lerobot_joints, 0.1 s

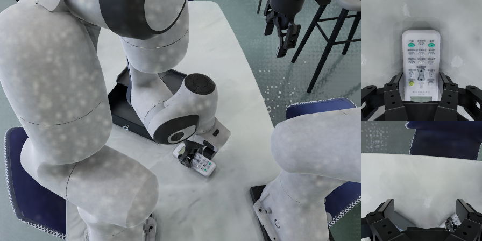R joints 1 -41 0 -154 -1 113 44, 326 -228 319, -1 -1 -100, -100 -3 1, 85. L joints -36 6 -8 -172 24 178 22, 182 0 27, 0 0 -100, -70 71 0, 47. Camera -245 110 816, 58 -9 -81, -15 -99 0
{"right_j1.pos": 0.8, "right_j2.pos": -41.2, "right_j3.pos": 0.2, "right_j4.pos": -154.2, "right_j5.pos": -0.6, "right_j6.pos": 112.6, "right_j7.pos": 44.3, "right_grip.pos": 100, "left_j1.pos": -36.2, "left_j2.pos": 5.5, "left_j3.pos": -8.4, "left_j4.pos": -172.3, "left_j5.pos": 23.7, "left_j6.pos": 177.8, "left_j7.pos": 22.1, "left_grip.pos": 55}

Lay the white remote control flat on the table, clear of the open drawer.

{"right_j1.pos": 0.8, "right_j2.pos": -41.2, "right_j3.pos": 0.2, "right_j4.pos": -154.2, "right_j5.pos": -0.6, "right_j6.pos": 112.6, "right_j7.pos": 44.3, "right_grip.pos": 100, "left_j1.pos": -36.8, "left_j2.pos": 5.9, "left_j3.pos": -7.6, "left_j4.pos": -172.2, "left_j5.pos": 24.2, "left_j6.pos": 178.0, "left_j7.pos": 21.6, "left_grip.pos": 100}
